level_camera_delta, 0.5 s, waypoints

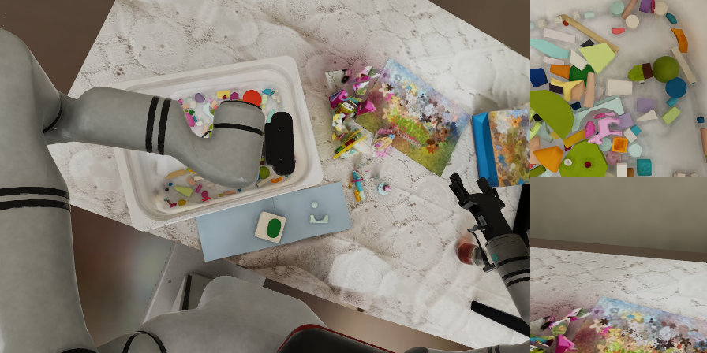R 554 543 16, 11 58 80, 99 1 -14, 64. L 43 654 56, 2 100 0, 4 0 -100, 24. Camera 760, 20 98 4, 98 -20 0

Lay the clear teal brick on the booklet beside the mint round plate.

L479552507500499501499
